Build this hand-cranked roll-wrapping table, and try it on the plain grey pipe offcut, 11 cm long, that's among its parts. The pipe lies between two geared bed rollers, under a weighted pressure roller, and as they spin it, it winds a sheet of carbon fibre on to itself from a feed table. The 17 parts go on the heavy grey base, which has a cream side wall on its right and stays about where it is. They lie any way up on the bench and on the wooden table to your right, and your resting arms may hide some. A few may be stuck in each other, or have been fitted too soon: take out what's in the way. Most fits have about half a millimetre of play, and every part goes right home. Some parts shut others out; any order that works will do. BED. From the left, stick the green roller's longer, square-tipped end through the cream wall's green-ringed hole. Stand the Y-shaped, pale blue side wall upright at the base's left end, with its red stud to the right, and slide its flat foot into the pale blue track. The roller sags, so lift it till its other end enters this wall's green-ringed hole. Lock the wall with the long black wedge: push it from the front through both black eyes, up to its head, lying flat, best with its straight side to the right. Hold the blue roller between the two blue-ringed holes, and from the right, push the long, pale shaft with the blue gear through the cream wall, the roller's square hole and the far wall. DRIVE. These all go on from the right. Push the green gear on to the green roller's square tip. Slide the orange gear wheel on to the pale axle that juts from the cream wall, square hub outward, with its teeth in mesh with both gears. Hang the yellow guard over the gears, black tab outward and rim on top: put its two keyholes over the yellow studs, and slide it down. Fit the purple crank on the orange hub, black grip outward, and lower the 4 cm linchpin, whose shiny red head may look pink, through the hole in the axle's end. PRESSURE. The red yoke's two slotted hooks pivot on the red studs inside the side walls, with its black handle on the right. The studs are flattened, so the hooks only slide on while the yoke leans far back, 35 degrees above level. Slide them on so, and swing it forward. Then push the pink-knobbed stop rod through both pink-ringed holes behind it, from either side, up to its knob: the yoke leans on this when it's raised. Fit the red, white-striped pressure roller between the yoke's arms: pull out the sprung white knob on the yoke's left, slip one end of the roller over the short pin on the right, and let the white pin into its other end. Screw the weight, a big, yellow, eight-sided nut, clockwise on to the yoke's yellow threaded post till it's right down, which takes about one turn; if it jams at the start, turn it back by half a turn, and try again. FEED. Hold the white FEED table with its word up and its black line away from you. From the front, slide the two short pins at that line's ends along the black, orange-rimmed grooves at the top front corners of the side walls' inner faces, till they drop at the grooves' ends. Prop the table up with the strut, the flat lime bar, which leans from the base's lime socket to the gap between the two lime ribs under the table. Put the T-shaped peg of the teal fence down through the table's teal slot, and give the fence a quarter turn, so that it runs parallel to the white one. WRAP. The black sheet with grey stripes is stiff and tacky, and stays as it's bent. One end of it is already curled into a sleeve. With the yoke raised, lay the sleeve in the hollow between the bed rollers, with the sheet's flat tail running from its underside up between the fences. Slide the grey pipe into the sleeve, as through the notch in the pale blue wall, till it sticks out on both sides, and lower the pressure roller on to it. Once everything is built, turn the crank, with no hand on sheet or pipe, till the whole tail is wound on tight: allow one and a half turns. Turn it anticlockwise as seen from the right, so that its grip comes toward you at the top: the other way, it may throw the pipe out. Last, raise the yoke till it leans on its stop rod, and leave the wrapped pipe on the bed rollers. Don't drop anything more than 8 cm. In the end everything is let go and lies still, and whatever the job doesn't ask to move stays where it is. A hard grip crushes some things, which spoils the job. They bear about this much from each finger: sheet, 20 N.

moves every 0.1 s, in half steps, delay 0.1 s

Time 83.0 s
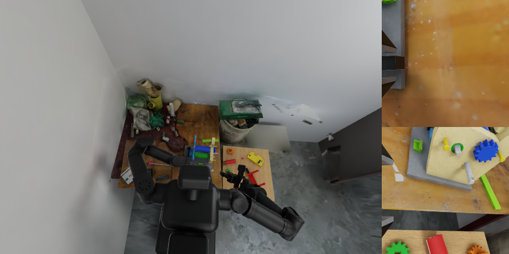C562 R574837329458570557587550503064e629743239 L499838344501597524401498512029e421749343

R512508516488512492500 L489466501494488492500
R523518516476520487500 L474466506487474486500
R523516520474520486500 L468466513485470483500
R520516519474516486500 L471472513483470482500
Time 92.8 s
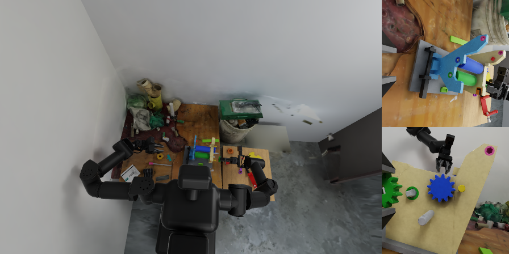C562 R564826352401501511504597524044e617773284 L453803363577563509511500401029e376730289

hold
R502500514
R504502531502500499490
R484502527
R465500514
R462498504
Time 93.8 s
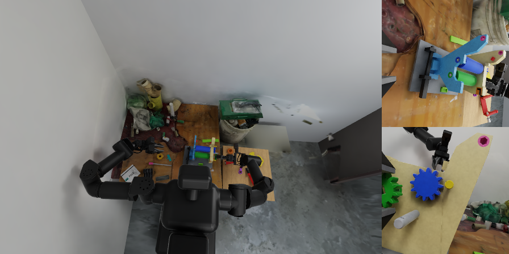C562 R557827357401501511504597525044e614776287 L453803363577563509511500401029e376730289

R487500501
R487500501
R487498501
R489498501
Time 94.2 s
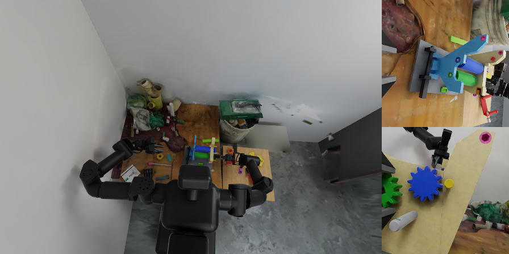C562 R554827357401502511504597525044e613776286 L453803363577563509511500401029e376730289

R489498501
R487498501
R487498501
R492498502
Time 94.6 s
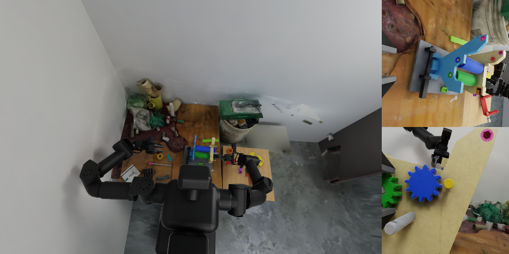C562 R552827357401502511504597525044e613777286 L453803363577563509511500401029e376730289

R496498500
hold
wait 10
R498500501492498502490
R498500501482498504490
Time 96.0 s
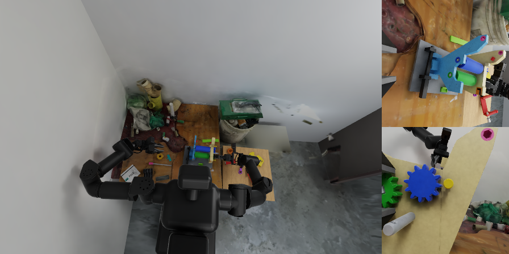C562 R552827357401502510504597522044e612777287 L453803363577563509511500401029e376730289

R498500501479500503490
R498500501478500501490
R498500501478500501490
R498500501477500502490
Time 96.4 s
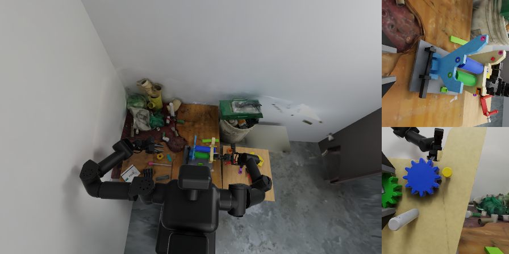C562 R552827357401502510503600506044e611776290 L453803363577563509511500401029e376730289

R498500501487500501490
hold
hold
hold
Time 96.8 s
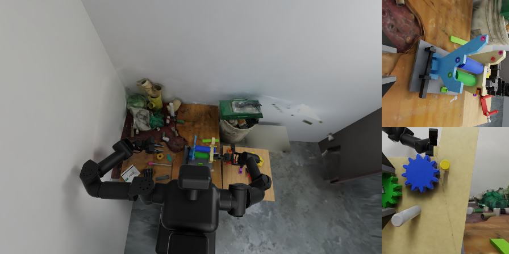C562 R552827357401502510502600501044e611776291 L453803363577563509511500401029e376730289

R498498501500500500514
R500498500500500500511
R502500499500500500508
R506502499
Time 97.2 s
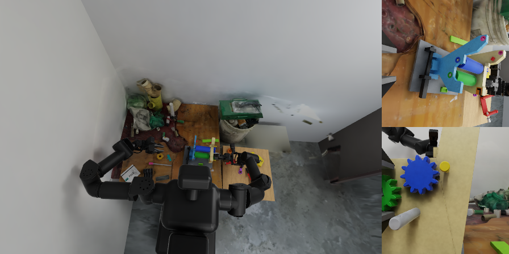C562 R552826357401501510501600501053e611776291 L454803363577563509511500401029e376730289

R535504495
R563502493
R549502497
R533506487492510488500
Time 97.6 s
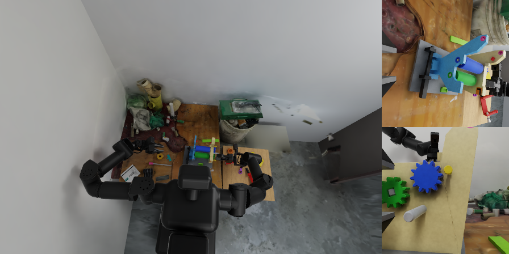C562 R559826356401502510502600501053e614774289 L454803363577563509511500401029e376730289

R534510473484518481500
R539512464479522479500
R525510464479522479500
R523512463479522479500
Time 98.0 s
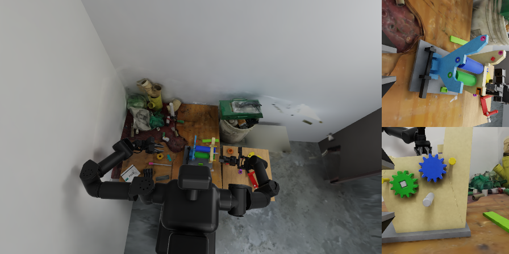C562 R564829351405519524516598486053e619772278 L454803363577563509511500401029e376730289

R524512462477522480500
R528516469476524481484
R529518478475524483484
R533518489473522488490
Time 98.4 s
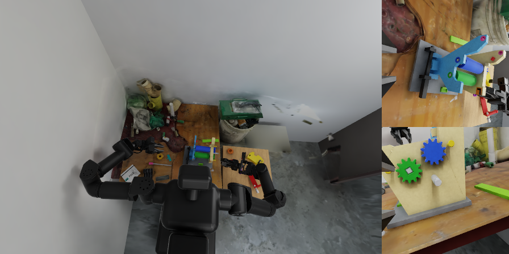C562 R570831347414536535525591466040e623768266 L454803363577563509511500401029e376730289

R535518499470522492500
R541520516470522496500
R540522525470520501500
R544522542468520502500
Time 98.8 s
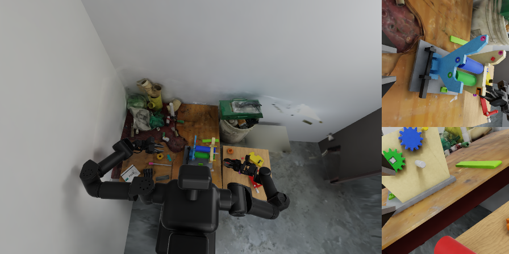C562 R577835349420546539519580443039e625766265 L454803363577563509511500401029e376730289

R545520550469520504500
R542518553470520501500
R540518552469518495500
R534512550471516489500
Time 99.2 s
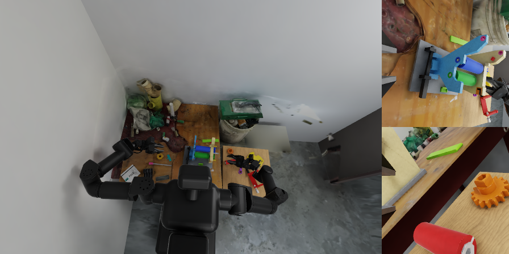C562 R586839359426556537509563423039e624767271 L453803363577563509511500401029e376730289

R531510547471514485500
R526508541471510480500e491510518
R525504539473508480500e486518517
R517500541476510481500
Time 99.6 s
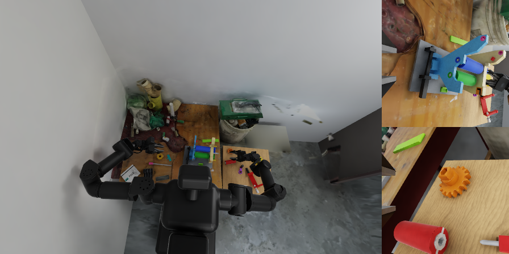C562 R592843367438573528509542410039e623768277 L453803363577563509511500401029e376730289

R519500540476508476500
R515500537475506474500
R515500537476506476500e468524546
R506496526488502488500e471526527
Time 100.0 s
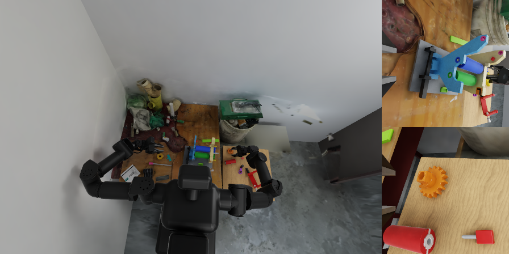C562 R597845373455588514511521403039e620770283 L453803363577563509511500401029e376730289

R504496527491504491500
R518504520483506483500
R509498524484504485500
R505498515492502493500
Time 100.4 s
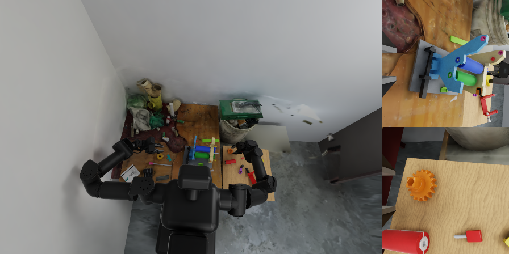C562 R599845377464593506509510401039e615772290 L453803363577563509511500401029e376730289

R504500514495502494500
R509504509491502491500
R503500512490502492500
R506500513490504493500
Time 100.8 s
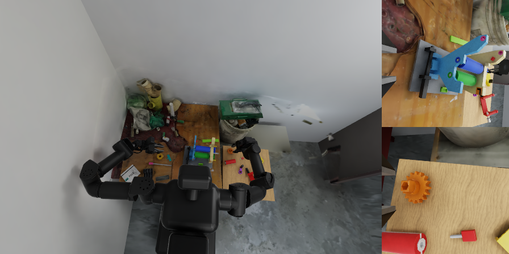C562 R600845379469595501508504400039e613772295 L453803363577563509511500401029e376730289

R506502513492502493500e500482529
R508502512491502491500e502478528
R510498507495500494500
R505498502
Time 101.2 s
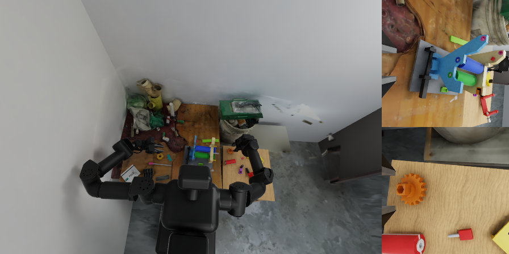C562 R601845382473596497507499400039e612770300 L453803363577563509511500401029e376730289

hold
hold
hold
R496518500502502499500
R491534500
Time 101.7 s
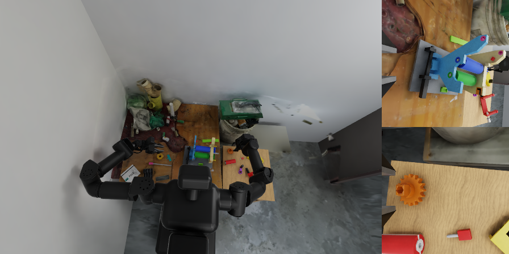C562 R601846382473596498506500400039e612770301 L453803363577563509511500401029e376730289

R489534496501502497500
R492528497
R492524497
R492524497
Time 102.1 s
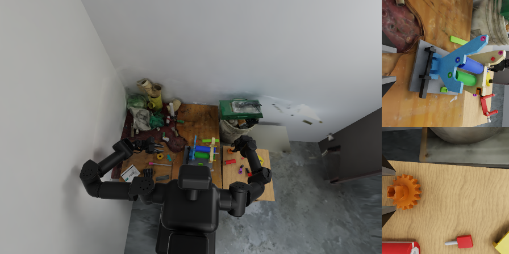C562 R599852382474597499505500400039e610771301 L453803363577563509511500401029e376730289

R495520498
R495514498e501494506
R496510500e502494508
R502510499
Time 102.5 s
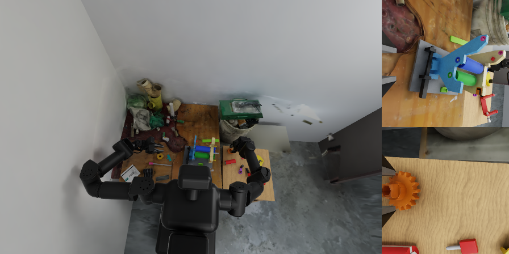C562 R598855381474597499506500400039e609772302 L454803363577563509511500401029e376730289

R500512500
R496510502
R496506502500500500467
R499502503500500500467
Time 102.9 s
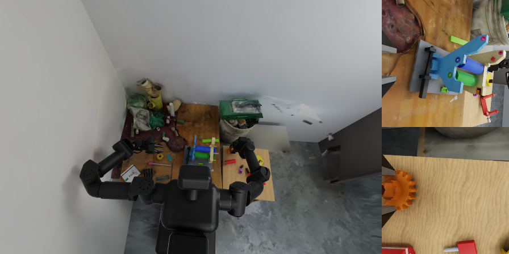C562 R598857381474597499505500400027e609772302 L454803363577563509511500401029e376730289

R498500501500500500479
R499502498500500500488
R499500498500500500488
R500500500500500500488
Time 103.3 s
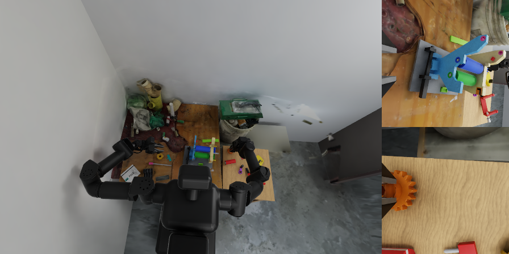C562 R598857382474597499505500400018e609771302 L454803363577563509511500401029e376730289

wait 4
R499476498503496501490
R499450498507492501490
R497458497518484501490
R490478493525476502490
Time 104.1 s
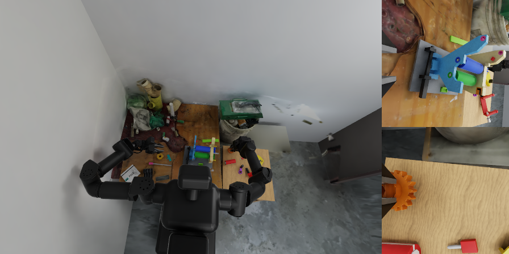C562 R597850382474596504512507401018e613770298 L454803363577563509511500401029e376730289

R489492485525472502490
R492492488525474502490
R492492488525474502490
R490490489527474501490
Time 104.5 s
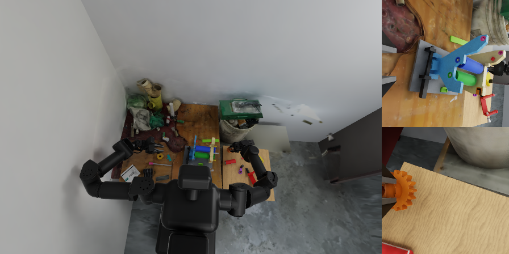C562 R595849380470594517531526408018e619768291 L454803363577563509511500401029e376730289

R490490489527474501490
R490492489525472502490
R492492488525472502490
R492492488525474502490
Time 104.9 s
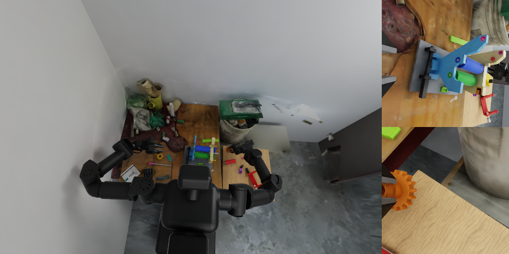C562 R593846379465589530547544424018e623765286 L454803363577563509511500401029e376730289

R490492487525474502490
R488490488525474502490
R490490487525474502490
R490492489525472502490
